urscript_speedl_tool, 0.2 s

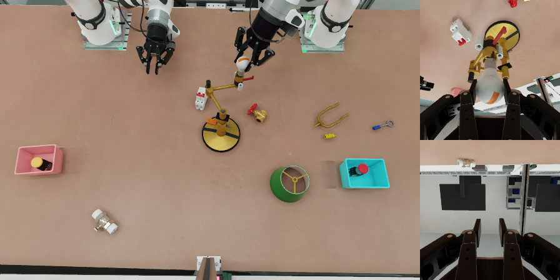R -214 814 565, -7 12 -99, 100 0 -7, 29. L 103 717 520, -40 85 -35, 67 1 -74, 45. Camera 1027, 0 94 34, 100 0 0

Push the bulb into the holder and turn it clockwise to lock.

speedl(in_tool([0.000, 0.000, 0.000, 0.00, 0.00, 0.00]), a=5) # right
rq_move(171) # right
speedl(in_tool([0.010, -0.001, 0.015, 0.03, -0.02, 0.01]), a=5) # left
rq_move(240) # left
